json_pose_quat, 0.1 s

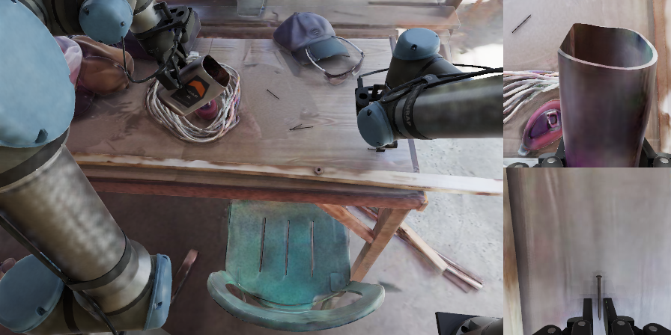R 481 -232 23, 0 0 -100, 100 -1 0, 13. L 521 262 174, 0 -28 -96, -100 -1 0, 57. Camera -111 -5 764, 56 11 -82, 11 -99 -6
{"right": {"position": [0.481, -0.232, 0.023], "rotation": [0.002, 0.709, 0.705, 0.001], "gripper": 0.013}, "left": {"position": [0.521, 0.262, 0.174], "rotation": [0.099, 0.705, -0.696, 0.099], "gripper": 0.057}}

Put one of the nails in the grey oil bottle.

{"right": {"position": [0.481, -0.230, 0.022], "rotation": [0.002, 0.709, 0.705, 0.003]}, "left": {"gripper": 0.016}}
